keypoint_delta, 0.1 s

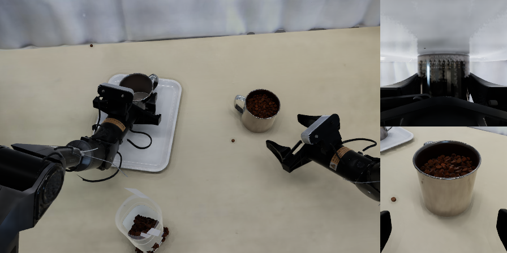R 221 756 394, -58 45 68, 77 1 64, 99. L -128 773 511, 28 35 90, -95 -1 30, 79. Camera 820, 0 88 48, 100 0 0

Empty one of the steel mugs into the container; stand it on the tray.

R500501504497497500504495505 L503502502542501487464500510
